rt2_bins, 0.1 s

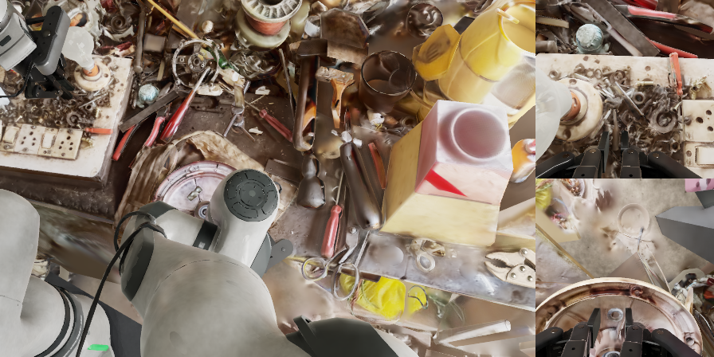R 279 164 32, 5 23 -97, -88 46 6, 30. L 382 576 67, 11 -26 -96, -93 -37 0, 16. Camera 46 -60 1013, 35 19 -92, 48 -88 0

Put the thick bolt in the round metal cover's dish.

0 128 128 128 128 128 128 169 128 128 128 128 128 128 209
